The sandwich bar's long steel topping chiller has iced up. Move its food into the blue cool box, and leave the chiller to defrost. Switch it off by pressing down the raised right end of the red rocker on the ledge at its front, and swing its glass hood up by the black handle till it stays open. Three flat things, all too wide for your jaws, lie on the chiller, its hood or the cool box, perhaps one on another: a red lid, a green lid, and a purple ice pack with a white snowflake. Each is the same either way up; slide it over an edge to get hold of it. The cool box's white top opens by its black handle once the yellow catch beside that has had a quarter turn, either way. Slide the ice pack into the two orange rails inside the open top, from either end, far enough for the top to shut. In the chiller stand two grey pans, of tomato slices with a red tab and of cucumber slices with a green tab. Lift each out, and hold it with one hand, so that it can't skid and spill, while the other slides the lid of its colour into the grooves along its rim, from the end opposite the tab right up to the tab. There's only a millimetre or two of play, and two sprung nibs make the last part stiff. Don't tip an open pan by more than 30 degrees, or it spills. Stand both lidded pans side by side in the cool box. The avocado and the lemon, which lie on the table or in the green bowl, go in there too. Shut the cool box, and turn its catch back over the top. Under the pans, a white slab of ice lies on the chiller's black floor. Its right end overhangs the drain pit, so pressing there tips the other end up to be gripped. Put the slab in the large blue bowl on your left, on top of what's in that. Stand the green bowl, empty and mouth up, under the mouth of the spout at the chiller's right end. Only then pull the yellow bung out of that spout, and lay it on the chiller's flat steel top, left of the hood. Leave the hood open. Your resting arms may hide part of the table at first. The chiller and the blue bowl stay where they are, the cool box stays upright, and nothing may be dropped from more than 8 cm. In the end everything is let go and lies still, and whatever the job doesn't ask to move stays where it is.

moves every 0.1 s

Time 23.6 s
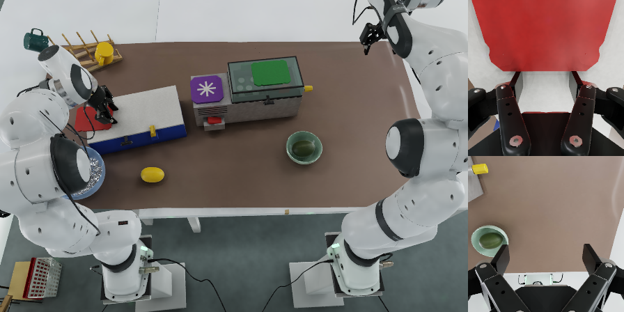C564 R617707436502599489600497500087e608655326 L390768420524597502493499600056e399654312

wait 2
L502499500
L502499500
L502499500
L502499500
L505489500
L509478500
L512459500
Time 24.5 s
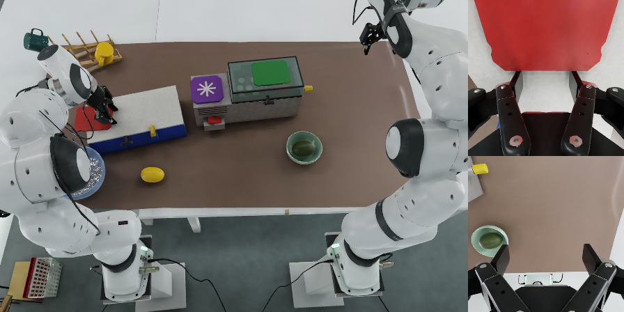C564 R617707436502599489600497500087e608655326 L390767419524597501494501600056e399654311

L514441502
L510425503505501500476
L506417501509502499476
L497436496515505497476
L488458491520508496491
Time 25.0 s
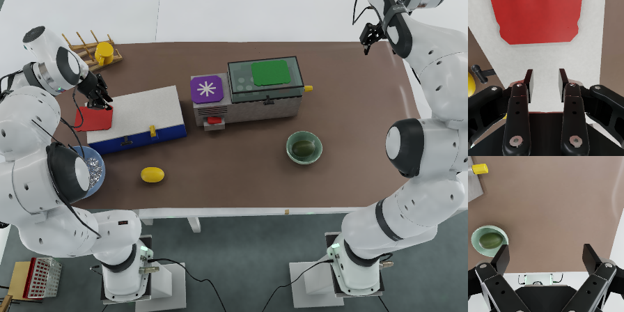C564 R617707436502599489600497500087e608655326 L388750421525597504499496600032e400654305

L483479488523510494500
L484492489526510491500
L487497489527510490500
L488497490528511490500
L489494491528511491500
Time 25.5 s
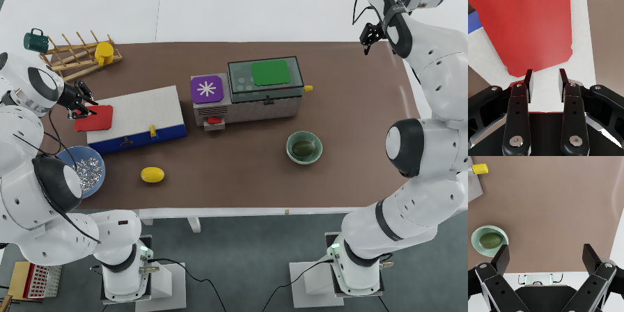C564 R617707436502599489600497500087e608655326 L376752417535591523513470595032e398654298

L491491493528510491500
L492489495528510491500
L492489497529510491500
L491489498529510491500
L490489499529510491500
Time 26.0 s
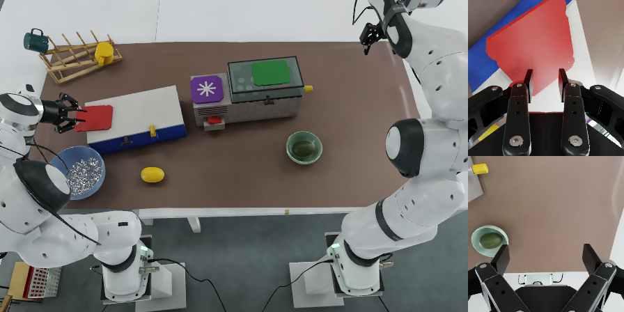C564 R617707436502599489600497500087e608655326 L365756413548577542523443579032e393655295

L489490500528511491500
L488492502527511490500
L485493504526511490500
L482494508525511491500
L478493511525511492500
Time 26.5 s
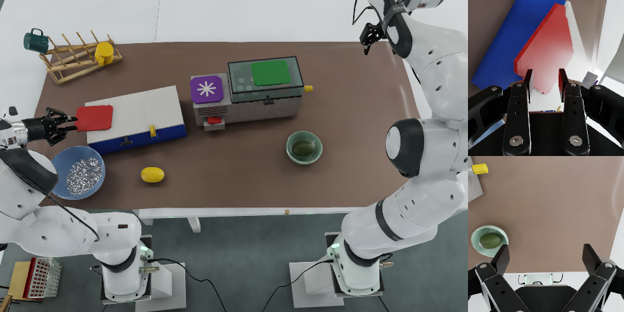C564 R617707436502599489600497500087e608655326 L358759407563556554525419554032e387656302

L475494513525511493500
L474496514525512494500
L474498515523511495500
L480498516517508496500
L484502518515506497500
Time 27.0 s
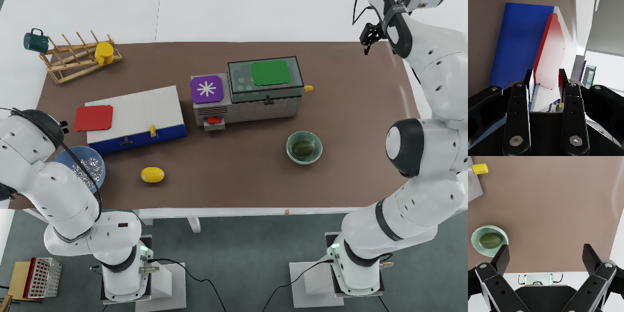C564 R617707436502599489600497500087e608655326 L350762405575537555525407529032e382660328

L489500519514505497500
L494495519513504497500
L498493519510502497500
L502490520508500498500
L505488521507499498500
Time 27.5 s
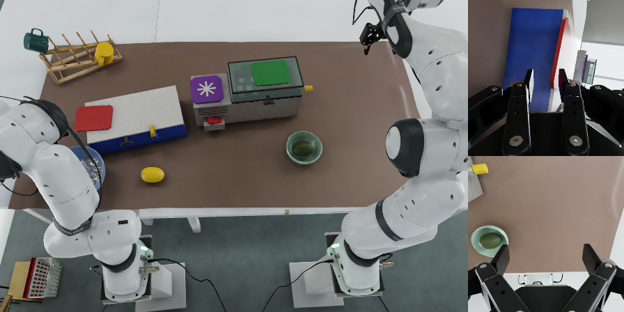C564 R617707436502599489600497500087e608655326 L347767406578532554524405521032e379667341

L507487521507499498500
L507487521507499498500
L506487520507499498500
L505487518506498498500
L503485517506498498500
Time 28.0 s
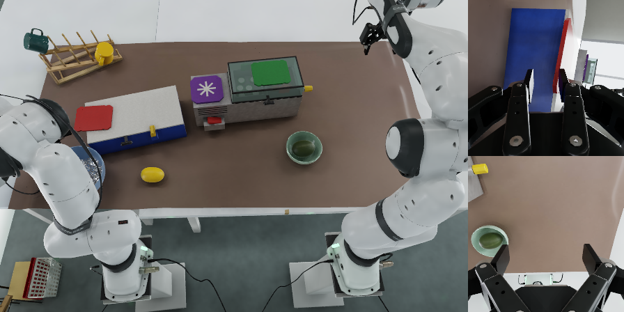C564 R617707436502599489600497500087e608655326 L349769408579531553524405520032e379668342

L502484517506498499500
L502483517506498499500
L502482517506498499500
L503484514505498499500
L503487509504499499500
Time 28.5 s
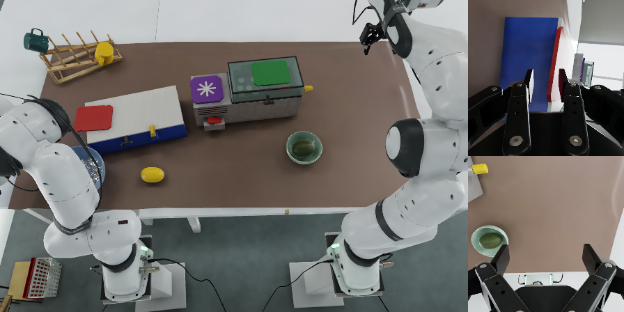C564 R617707436502599489600497500087e608655326 L349767411578529555523404517032e379668342

L502489504
L502492500
L501495499
L501498498
L502501498
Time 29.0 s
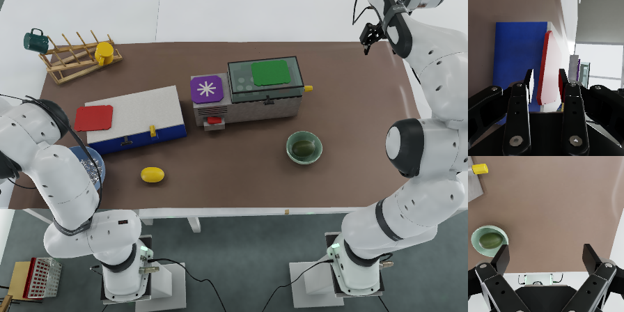C564 R617707436502599489600497500087e608655326 L349764412578527556523404514032e379667341

L502503498
L503503498
L502502498
L501502499
hold
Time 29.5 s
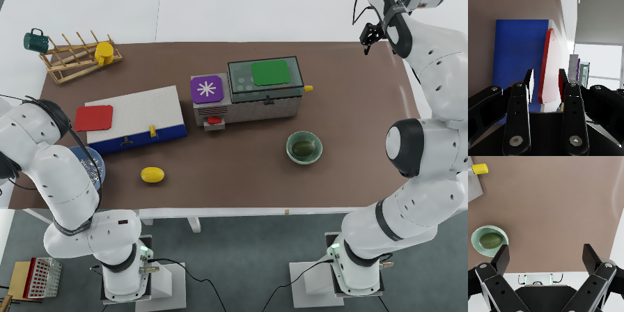C564 R617707436502599489600497500087e608655326 L350764412578527556522404515032e379667341

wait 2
L506502504
L512504508499499500500
L516506511
L519506514
L519505515
L518505515
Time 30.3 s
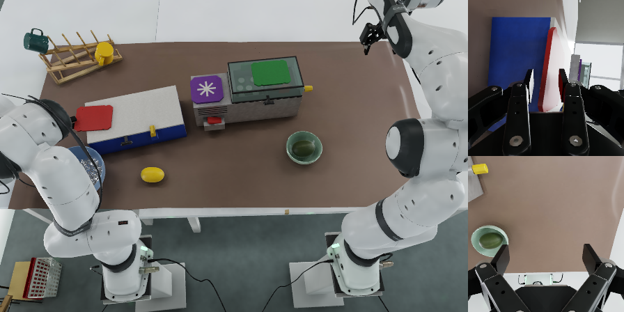C564 R617707436502599489600497500087e608655326 L355767415578527556522404515032e380667341

L512504512
L507502508
L502501505
L500500504
L500499504
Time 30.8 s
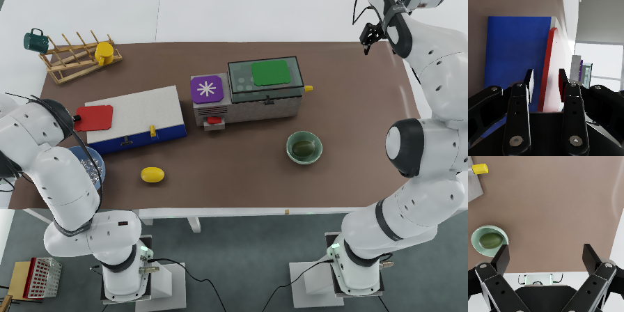C564 R617707436502599489600497500087e608655326 L358767416578527556522404516032e381666341

L500499504
L500500503500498501486
L501500502499499500486
L500500501499499500486
hold
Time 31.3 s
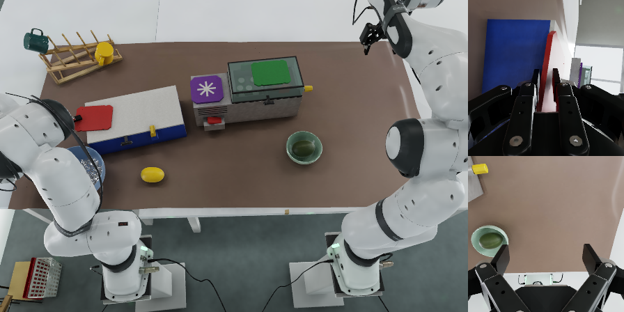C564 R617707436502599489600497500087e608655326 L358767418578527557522404516018e382666340

hold
hold
hold
hold
hold
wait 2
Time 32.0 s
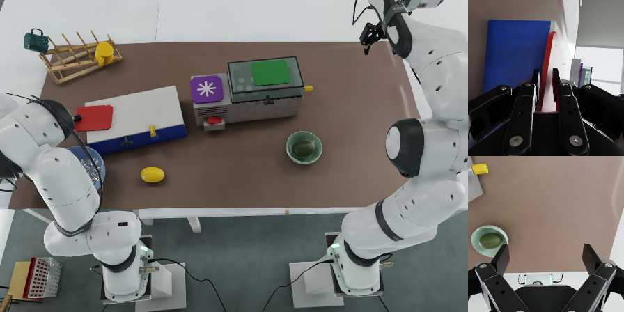C564 R617707436502599489600497500087e608655326 L358767417577528557522404517018e382666340

L500496500500500500482
L500493500500500500482
L500486500500500500483
L500484499500500501488
L501482497499501501490
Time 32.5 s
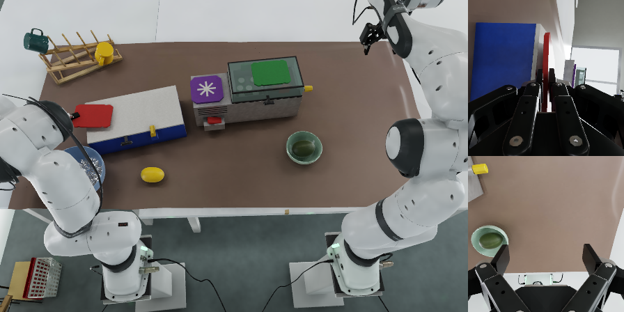C564 R617707436502599489600497500087e608655326 L358762419577525558520403515008e383664337

L501481496499501502491
L500480494498501503493
L501475493498502502493
L503472492499503501493
L503471492499503501493
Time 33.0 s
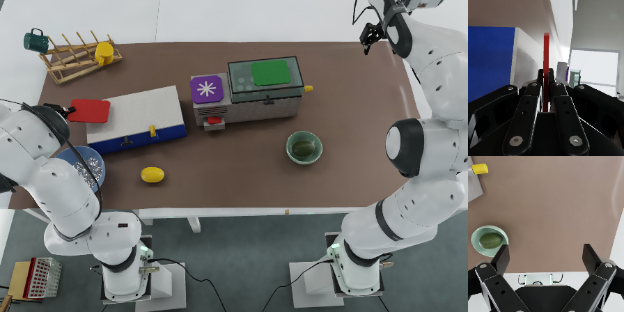C564 R617707436502599489600497500087e608655326 L357755419576526559521403516007e384661331

L503480492499503501493
L503488492499503502493
L503496492499503502493
L503500492499503502493
L503501493498503502493
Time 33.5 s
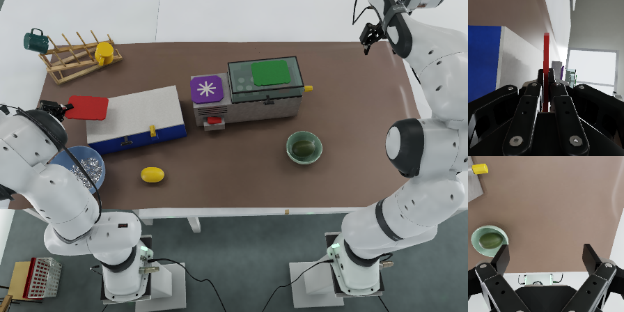C564 R617707436502599489600497500087e608655326 L357750419576526560520403516007e384659326

L502501493499503502493
L501499495499503502493
L500498496
L499498498
L499498500
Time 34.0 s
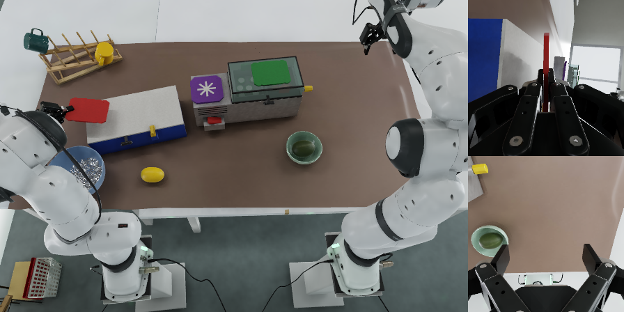C564 R617707436502599489600497500087e608655326 L358750417577528557522404516007e384659325

hold
hold
hold
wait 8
L498495507499500504493
L495489513499501509493
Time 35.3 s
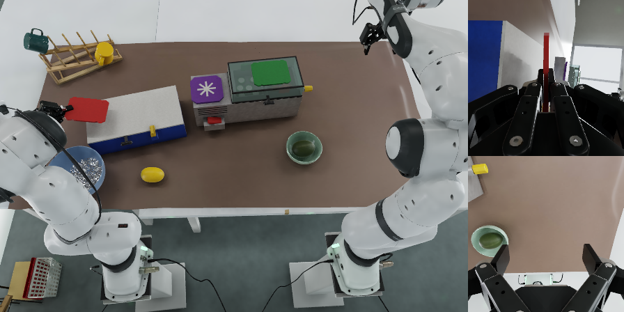C564 R617707436502599489600497500087e608655326 L357750418577530557525405517007e385659324

L492476523498502516493
L491463530498503521493
L490453535498503524493
L490448536499503525493
L491447535499502525493
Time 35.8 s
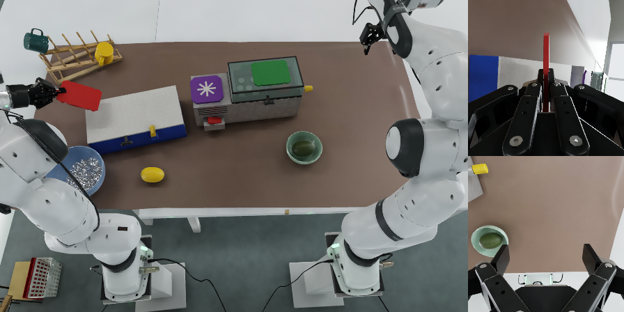C564 R617707436502599489600497500087e608655326 L352738430566554552552417520007e387657318

L493450534500502525493
L496449533500502525493
L500449533501501526493
L504445533502501526493
L508441532504501525493
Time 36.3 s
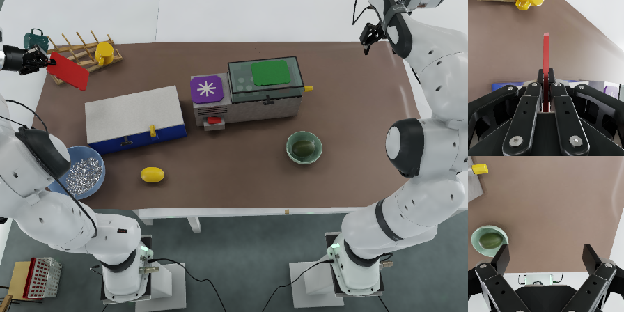C564 R617707436502599489600497500087e608655326 L350720442546573551576438520007e389655312

L513438531505500525493
L516436529506500524493
L522438527506500524493
L527441525506501524493
L534448522506501525493
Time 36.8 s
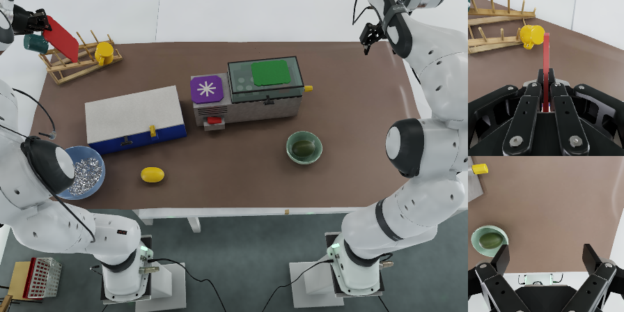C564 R617707436502599489600497500087e608655326 L355694454519580557592466517007e392655308

L540455520506502525493
L544467515504503523493
L544477511503504520493
L540486508502504518493
L539492505501504517493
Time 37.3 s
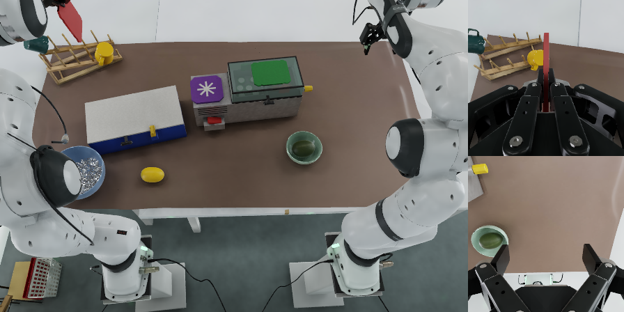C564 R617707436502599489600497500087e608655326 L371677461496577563599494513007e396654305

L541497503501504517493
L543499501501504517493
L545505499500504517493
L546510496500505518493
L541515494500505517493
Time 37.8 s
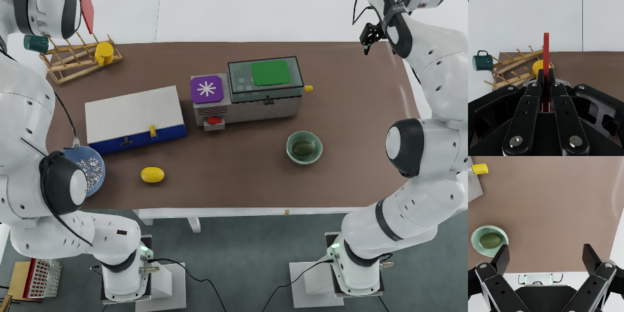C564 R617707436502599489600497500087e608655326 L389671464482572567598516510007e399654304

L540520491500505518493
L538525488499505518493
L535527487499505517493
L534531485499506517493
L532534484499506518493
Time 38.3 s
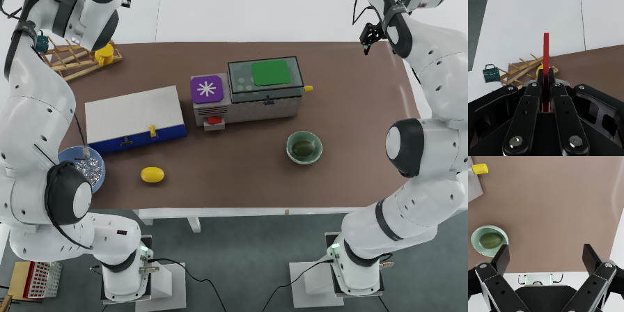C564 R617707436502599489600497500087e608655326 L407674463471565570593537504007e402654302

L529536483498505518493
L529538482498505518493
L528538482499506519493
L526538481499505519493
L525538480499506519493
